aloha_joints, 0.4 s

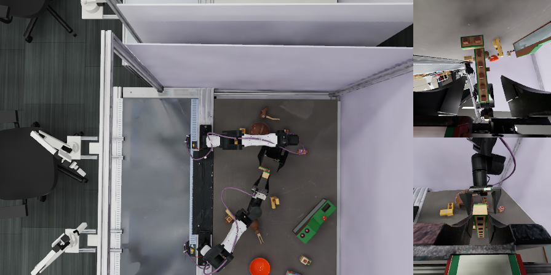R joints 48 102 60 42 -22 -10, 314 129 217, 33 94 0, 93 -33 15, 31. L joints 1 111 93 -76 40 -63, 346 182 160, -4 -65 -76, 92 -32 23, 88. Camera 56 289 2009, -3 2 -100, 100 1 -3
[0.020, 1.931, 1.627, -1.322, 0.707, -1.100, 0.99, 0.846, 1.784, 1.049, 0.741, -0.387, -0.169, 0.35]

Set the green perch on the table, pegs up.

[0.021, 1.978, 1.592, -1.332, 0.751, -1.092, 1.00, 0.850, 1.796, 1.057, 0.771, -0.409, -0.177, 0.00]
